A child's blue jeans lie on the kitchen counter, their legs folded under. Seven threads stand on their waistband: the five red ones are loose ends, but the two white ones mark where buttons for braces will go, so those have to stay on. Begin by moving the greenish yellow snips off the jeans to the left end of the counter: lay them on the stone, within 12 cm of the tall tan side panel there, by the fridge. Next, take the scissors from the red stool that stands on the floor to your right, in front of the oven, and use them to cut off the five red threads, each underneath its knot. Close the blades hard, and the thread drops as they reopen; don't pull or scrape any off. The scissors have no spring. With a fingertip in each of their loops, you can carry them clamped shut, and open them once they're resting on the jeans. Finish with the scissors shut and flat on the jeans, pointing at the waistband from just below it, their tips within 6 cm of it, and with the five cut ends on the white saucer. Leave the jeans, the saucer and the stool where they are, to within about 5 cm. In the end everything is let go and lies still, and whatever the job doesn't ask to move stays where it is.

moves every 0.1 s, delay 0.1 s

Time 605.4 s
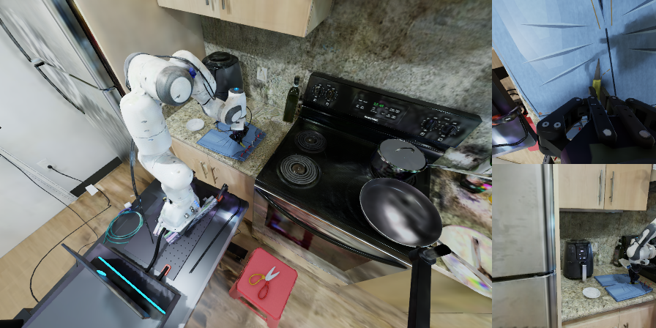C553 R489714455501600500575499566014e437572383

hold
hold
hold
R501488501
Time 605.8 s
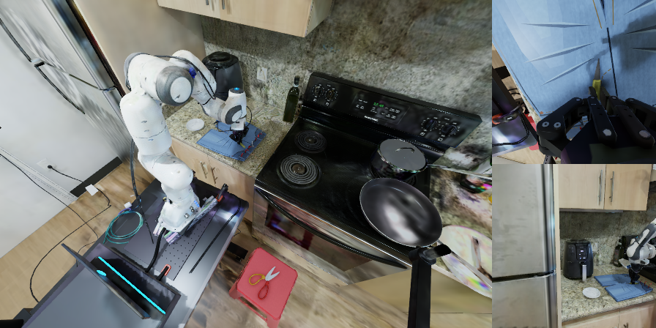C553 R489714455500600499575500566014e436572383

R501475502
R501463502
R501455503
R499457502
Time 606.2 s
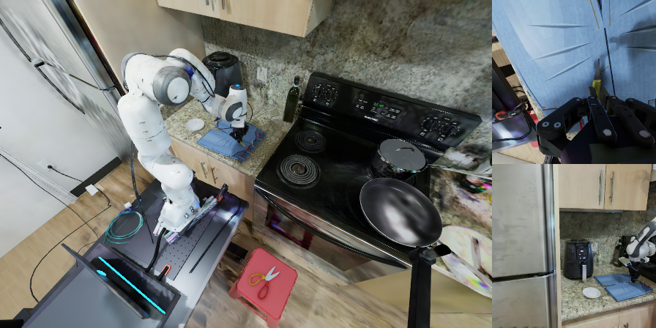C553 R489709454499600498575502566014e435571381

R498463501
R498476501
R498487502
R498495502
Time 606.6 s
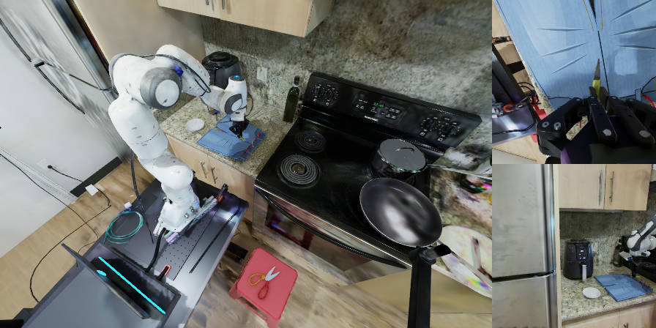C553 R489700454500600498575501566014e431569375

R498498503
R498499503
R498498503
R498498503
R498499503
R498499503
R499499502
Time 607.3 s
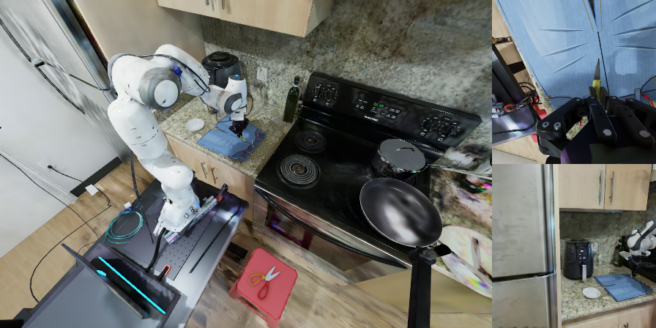C553 R489699454500600498576501565014e430569375

R500499502
hold
hold
hold
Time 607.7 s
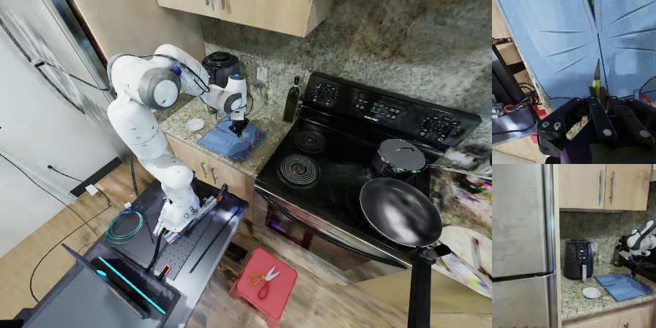C553 R489699455500600499575501566014e430569375

hold
hold
R498500504501498499490e500500500
R491501513501493500490e500501503
R480501526502485500490e501501508
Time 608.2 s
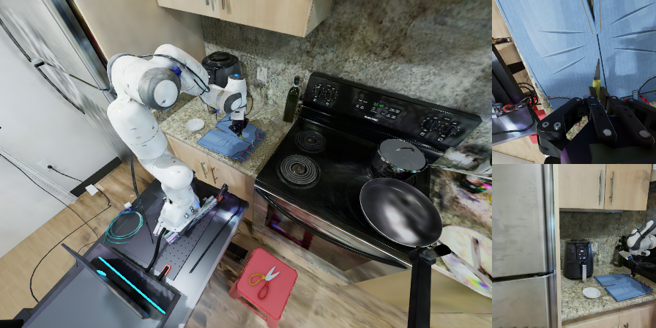C553 R488698456500600500574500567014e430569375

R467501541502476500490e502503514
R454502556502467500490e502504522
R440504568502459501490e503506529
R428507575503453501490e503509537
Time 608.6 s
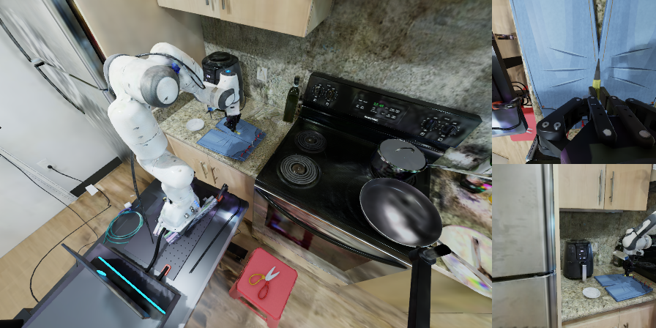C553 R477697467500600503554498584014e428569377

R416510578503449501490e500511542
R404512576503445501490e496513545
R394513571503444501490e490514547
R389513564503443501490e485515546
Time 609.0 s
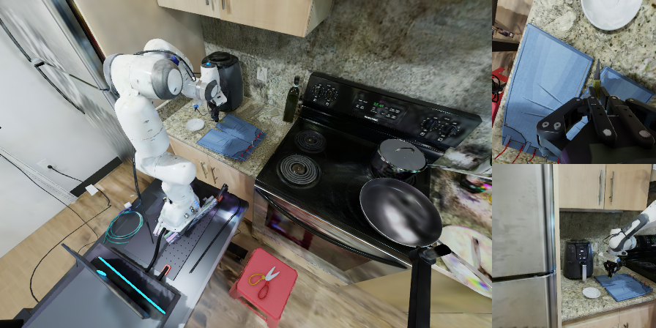C553 R448697488497600507503493600013e426571385

R387514554503444500490e481516544
R390514545504447500490e477517541
R395515535504451500490e475517537
R404515526504456499490e475516533
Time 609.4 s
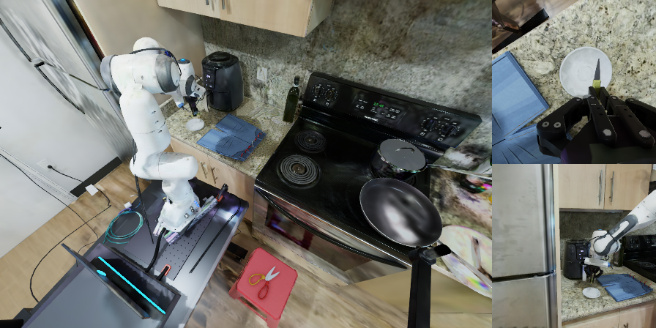C553 R410698502491599508447488584013e420574394

R419514519503463499490e477515528
R437512515502471499490e481513523
R460511512501480499490e486511519
R482509511501489499490e492509515
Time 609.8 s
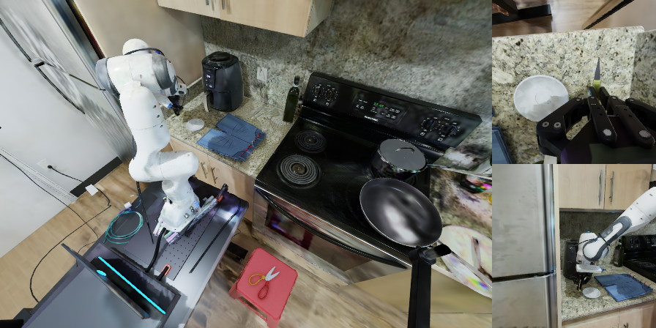C553 R383700505488599508420486558013e414576399

R496509509500495499490
R503508508
R503508507
R502507506
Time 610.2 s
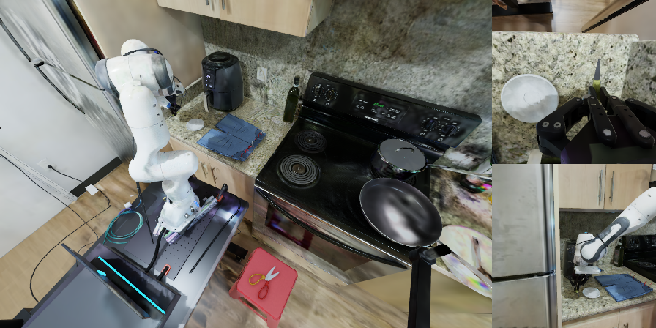C553 R380700506488599508416485552013e412577400

R502507506
R501507505
R501505504
R500503503
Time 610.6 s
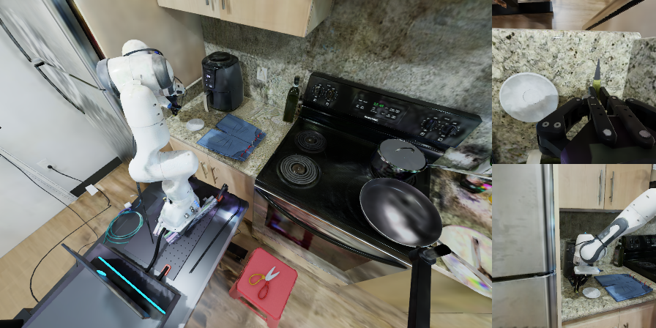C553 R381702507488599508416486552013e412578402

hold
hold
R500498499
R501499498
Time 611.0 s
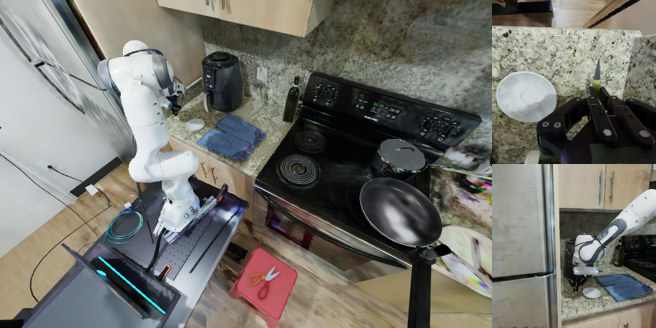C553 R380703508488599508416486552013e412579403

R501499498
R501499498
R501499498
R501499498
R501499498
R501499498
R494511502
R487524507
R486525508
R484535512
R484540515
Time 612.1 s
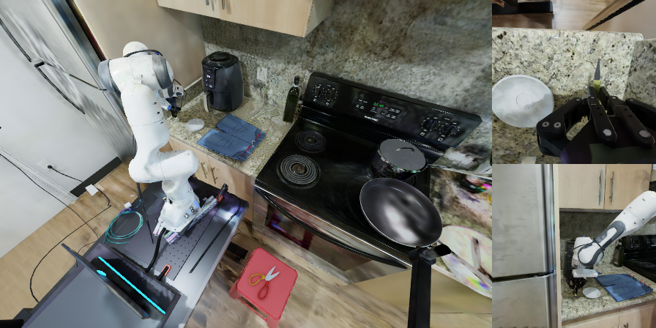C553 R378707507488599507415487551013e410580405

R488537514
R491531512
R494520511
R495510509
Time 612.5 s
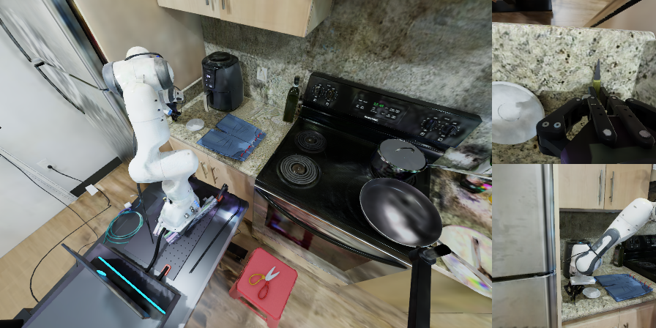C553 R376716509489599506414487550013e408584411

R496504508501503501515
R496502507501503501515
R496502506501503501515
R496502505501503501506
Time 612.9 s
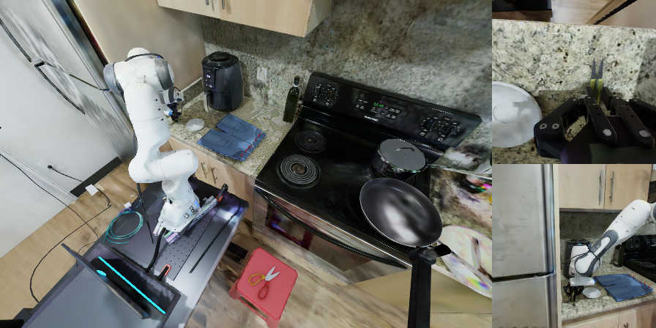C553 R375717510489599507415487550025e408586412

R497503504
R497503503
R498503502
R499502501
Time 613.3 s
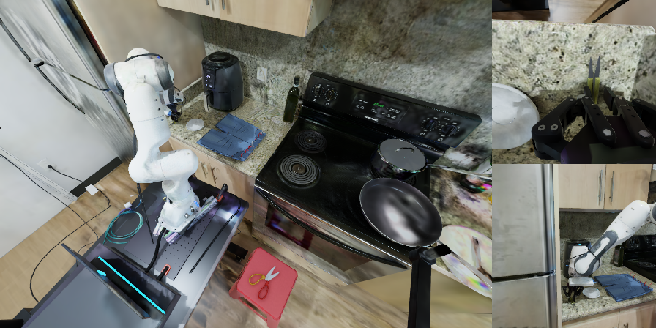C553 R374718511488599508416486552028e408586413

hold
hold
hold
R504484498
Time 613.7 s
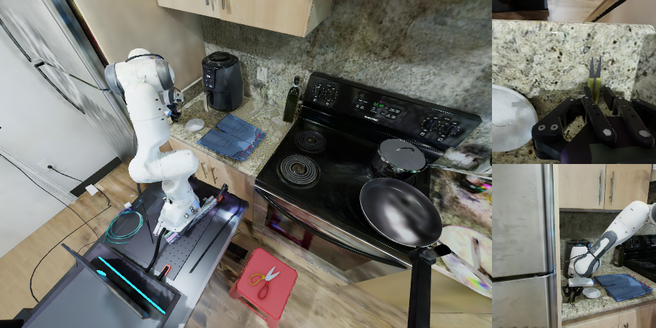C553 R374718511488599508416486552028e408586413

R506470496
R510455492499499500540
R514443486498499499540
R517437481498498499540
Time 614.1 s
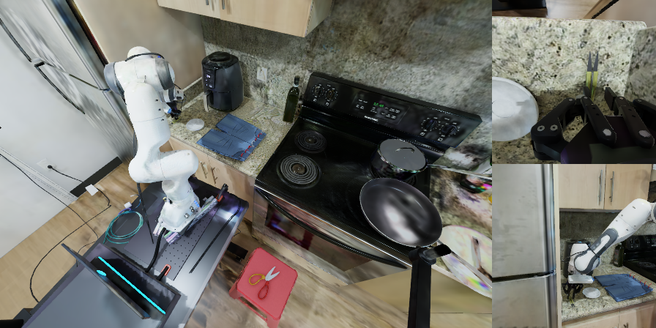C553 R375712513487599509417484553036e409584411

R519435478498498499530
R515454478498498499520
R511473479498498499510
R508490480498498499500
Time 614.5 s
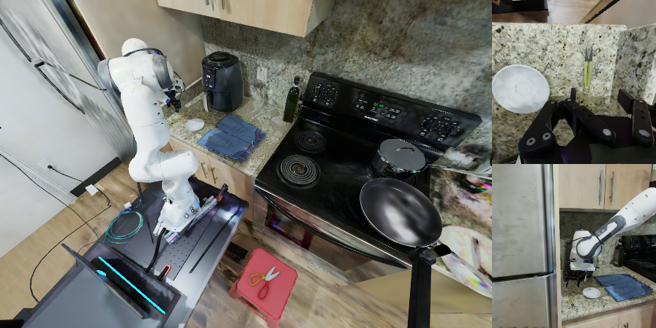C553 R379696512487599510417484553070e412579403

R506499482497497499500
R505501484497497499500
R505499486498497499500
R504497489
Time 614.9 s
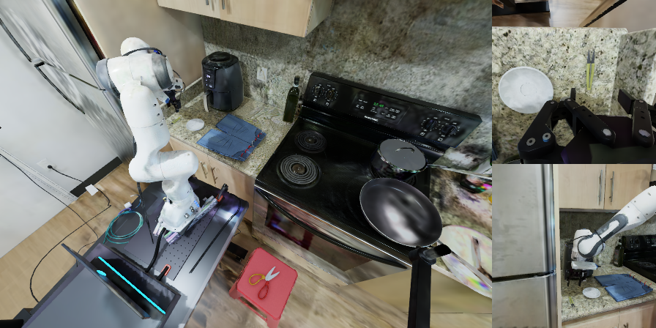C553 R379695510488599509417485553070e412577401

R504496491
R503496494
R502497497
hold
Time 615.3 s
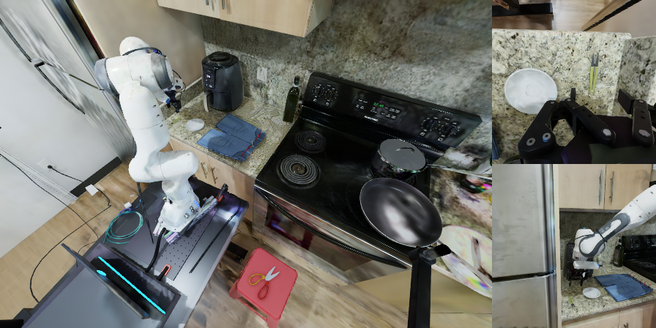C553 R380694507488599507416486552070e413576399

hold
R498502502
R498502502
R498502502
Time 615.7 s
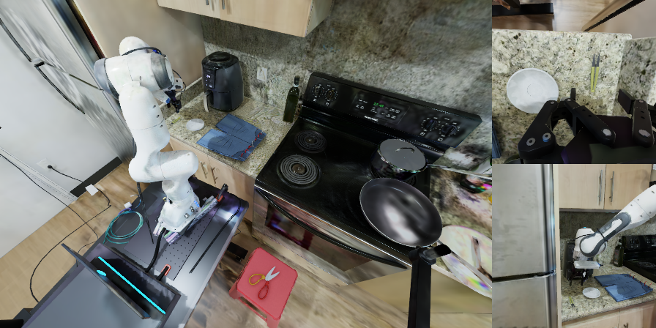C553 R381694507488599507415486551070e413576398

R499502502
R499502502
R499502502
R499502502
R499502502
R502502503500502500500e500501503
R512501505500504500500e503501503
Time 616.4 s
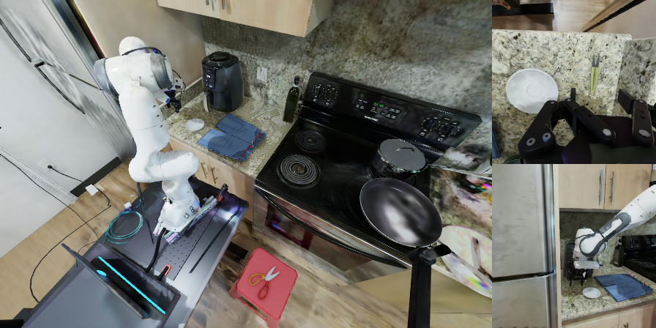C553 R381694507488599507415486551070e413576398

R527501508500508500500e506501503
R545500510499513500500e511500502
R564501511499519500500e516500502
R581501509498524500500e521499501
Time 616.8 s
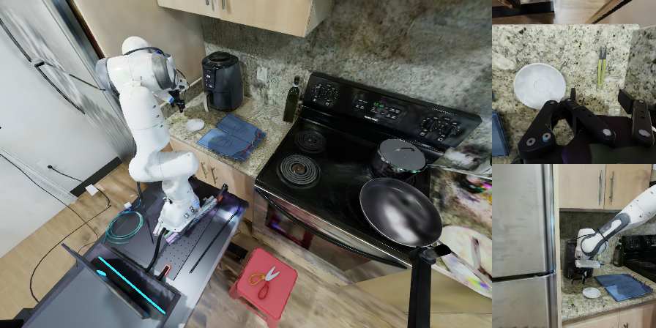C553 R389694509489599508419486557070e415576399

R596501505498528500500e525499499
R610501498498532500500e528498497
R621501489497536500500e530498494
R630500479497539500500e531497490
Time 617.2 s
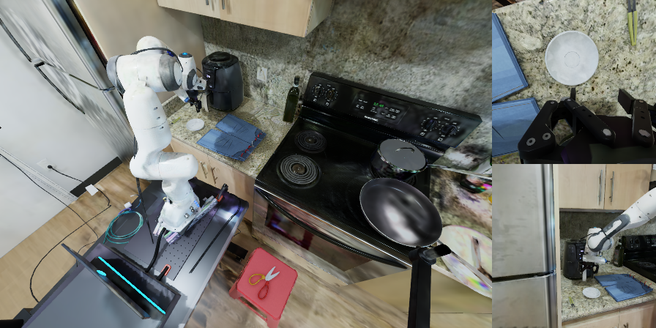C553 R420695511491599509437487577070e422576399

R637499466497542500500e532496486
R642498452497545501500e533496481
R596496460498532501500e522496483
R596495449498534501500e521495480
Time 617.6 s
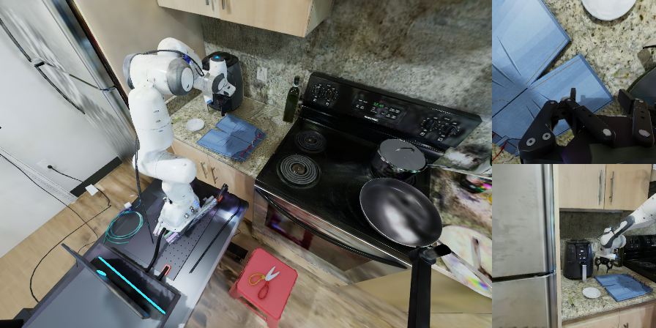C553 R464697503495599510473489596070e432576397

R601494435498539501500e520494476
R619494412497546501500e523494470
R589494428498535500500e517494475
R590494415498537501500e516494472
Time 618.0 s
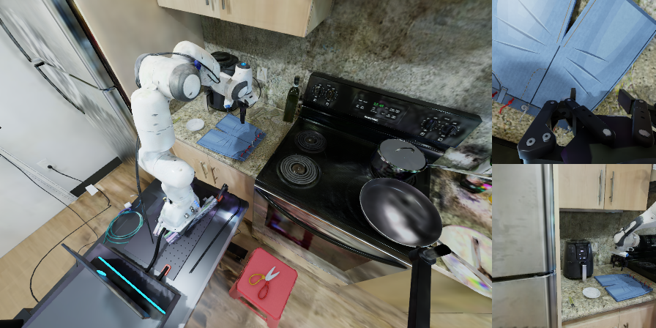C553 R499697484498600509511491599070e441576392

R587494401498542501500e514494469
R594494375497549501500e515494464
R566494402498537501500e509494470
R560494390498539501500e506494468
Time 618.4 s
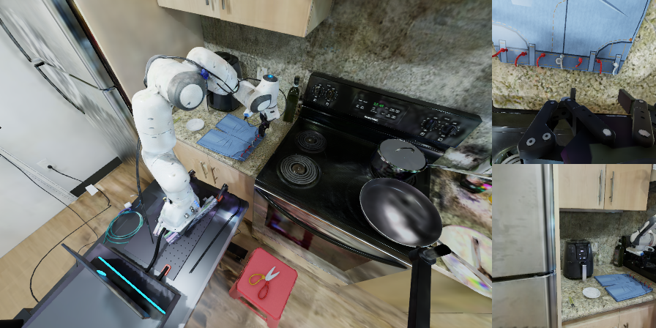C553 R530697454500600508550493586070e447575384

R552494379498543502500e503494467
R550494355498550502500e502494462
R533493390499537501500e499494471
R524493382499538501500e496494470
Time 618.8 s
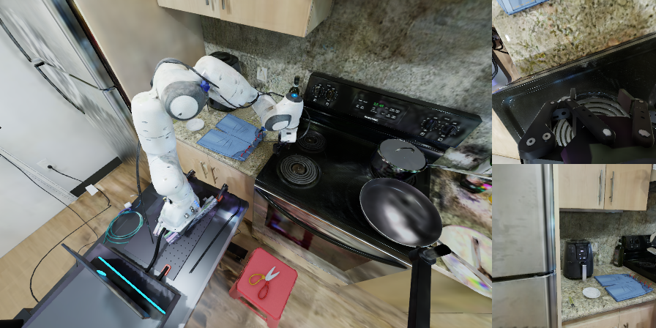C553 R550698415502600506581495558070e452575375

R513493376499542502500e493494470
R505494355498548502500e491494466
R498494391498535501500e490495474
R489494389499536501500e488495475
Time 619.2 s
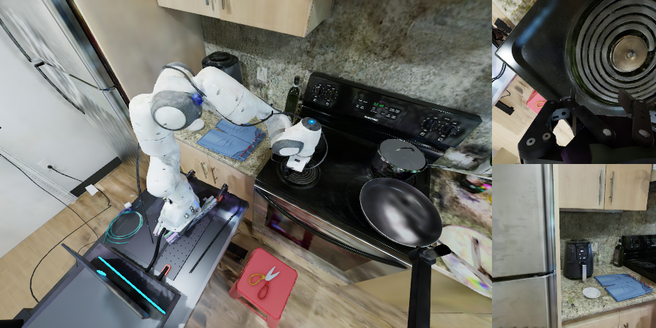C553 R558698375502600504598497520070e453574365

R479493390499539501500e485494476
R469493378499543502500e483494475
R458493371499544502500e480494474
R450493378499543502500e479494477
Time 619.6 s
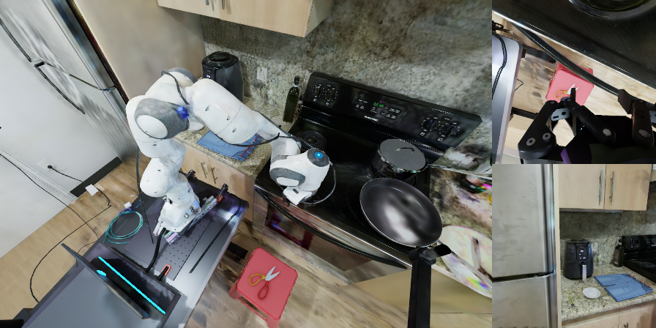C553 R554697337502600502598498481070e451573357

R445493391499541501500e478495481
R443493408499538501500e478495485
R443493423499534501500e479495489
R446493436499530501500e480495492
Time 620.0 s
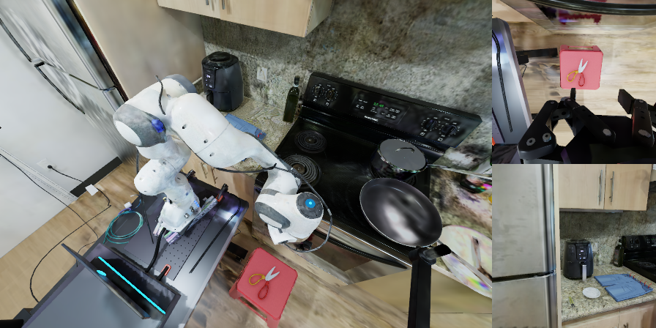C553 R539697300501600501583499444070e447573349

R451493448499526501500e482496495
R458493461499522501500e484496497
R467494473499517501500e487496499
R477494485500512501500e489497502
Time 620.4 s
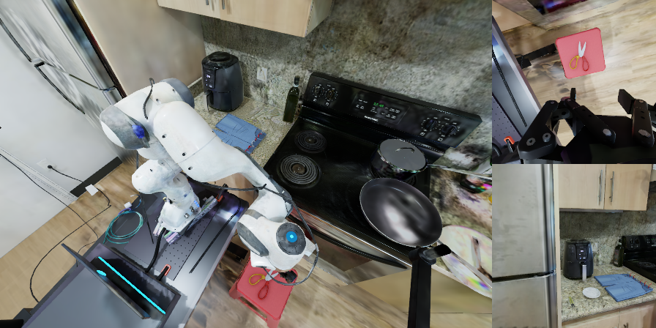C553 R525697281501600500567500425070e443572345

R487494496500508501500e492497503
R493494502500505501500
R496494504499504501500
R496493504499503500500
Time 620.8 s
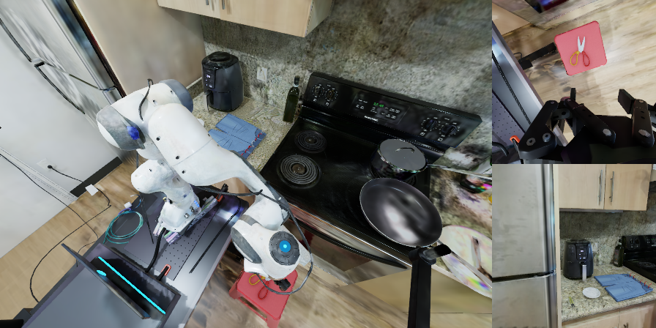C553 R521697278500600500562500421070e442572345

R496493504
R497494504
R496494504
R497496503
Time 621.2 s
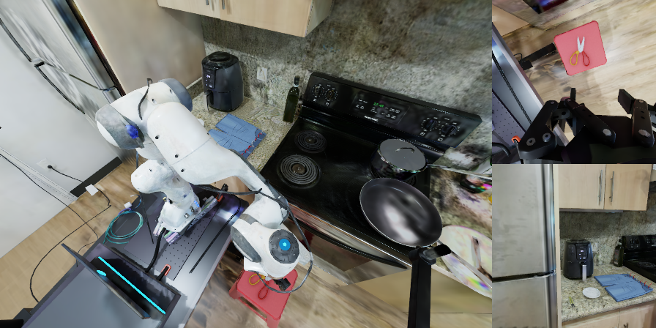C553 R521696278500600500561500421070e442572345

R497498501
hold
hold
hold
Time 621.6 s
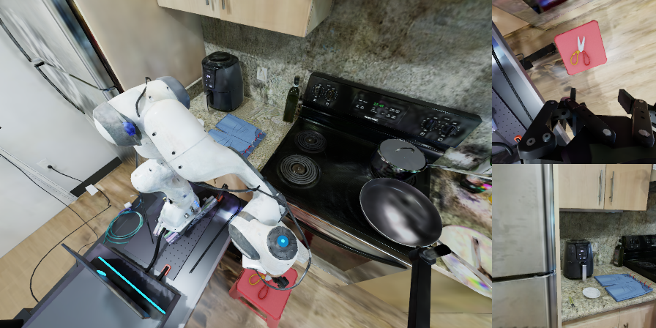C553 R520695279500600499560499420070e440571346

R501501500
R502501500
R502501499
R501501499
R501501499
R501501499
R501501499
R503504498e505502496
R506514494e511505490
R512529489e522511481
R519547483e535519470
R526567477e548529459
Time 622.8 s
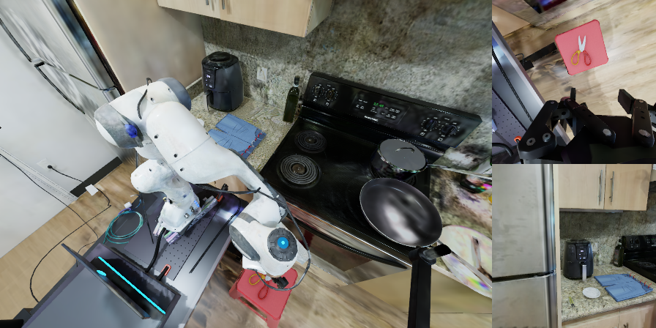C553 R520698279500600500560500420070e443573344

R530585473e558541450
R531602472e564553444
R528615473e567566442
R523626477e566577443
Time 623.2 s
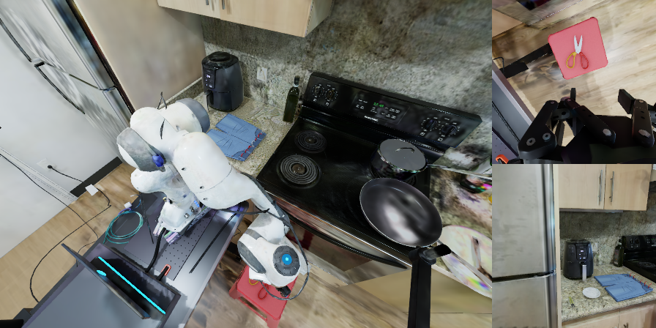C553 R526721274500600500560500420070e456582333

R516633482e561587447
R508636487e555594452
R501635493e547599459
R494629498e538599466
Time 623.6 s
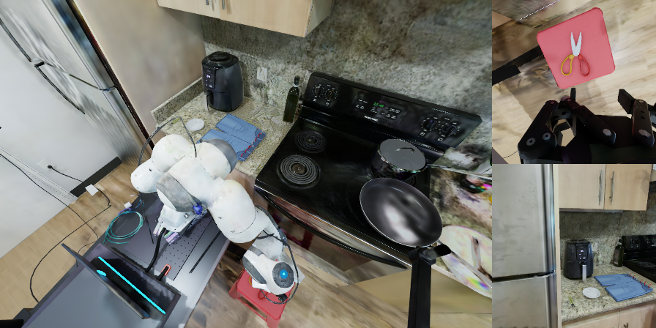C553 R527758273499600501560502420070e472603319

R488619502e529596474
R485606504e521588481
R484590504e514577487
R487570502498499499500e509563492
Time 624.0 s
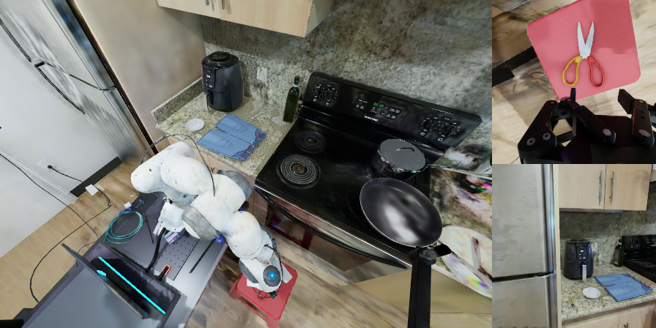C553 R521792278498600502560502420070e481628311

R492548497497499499500e505545496
R498527492497499498500e503527498
R502512489497499498500
R502505489497499499500
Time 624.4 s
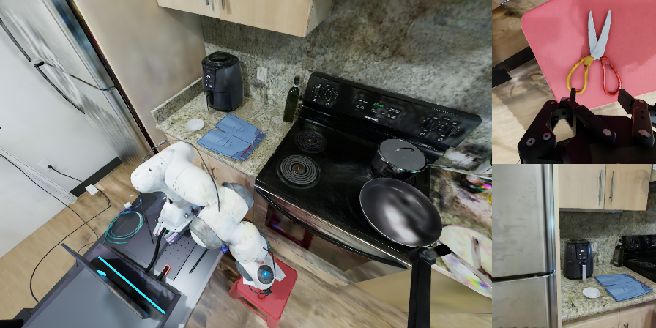C553 R518806280499600502560502420070e483640310

R502503490
R500503491
R499504492
R498504494
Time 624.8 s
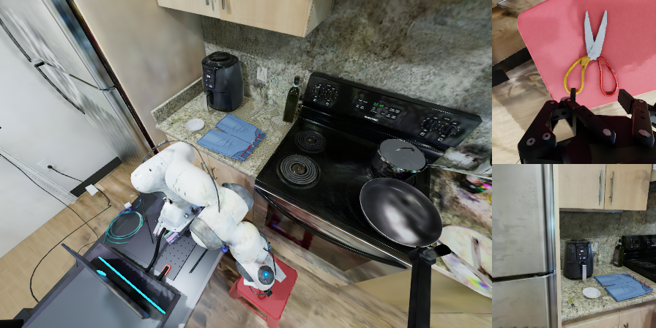C553 R519806279499600501560501420070e483641310

R499504496
R500503498
hold
hold
